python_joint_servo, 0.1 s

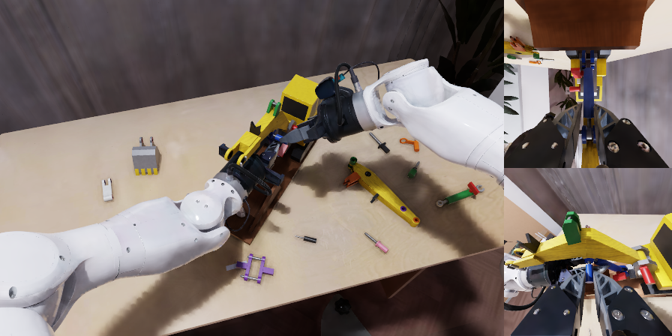R joints -29 -40 21 -75 80 45 34, 530 -118 179, 24 78 -57, 60 -59 -54, 11. L joints 16 -67 28 -79 98 28 -17, 564 -92 152, 71 -69 -16, 70 72 0, 16. Camera 84 62 819, 52 -12 -84, -23 -97 0
right.servo_j([-0.506, -0.692, 0.367, -1.304, 1.397, 0.781, 0.598])
right.gripper.move(0.011)
left.servo_j([0.284, -1.173, 0.490, -1.371, 1.708, 0.482, -0.304])
left.gripper.move(0.016)

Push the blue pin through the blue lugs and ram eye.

right.servo_j([-0.503, -0.704, 0.367, -1.300, 1.394, 0.778, 0.587])
right.gripper.move(0.000)
left.gripper.move(0.000)
